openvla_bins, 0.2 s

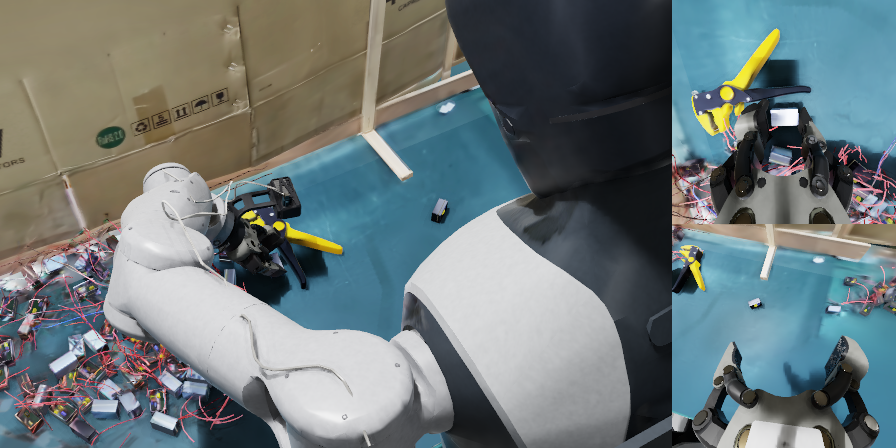R 358 -94 1358, -56 -8 83, 72 -53 44, 121. L -102 60 1389, 54 36 76, 34 73 -59, 37. Camera 1171, 0 -62 -78

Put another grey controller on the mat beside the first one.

128 128 128 128 128 128 255 135 115 116 128 128 128 0
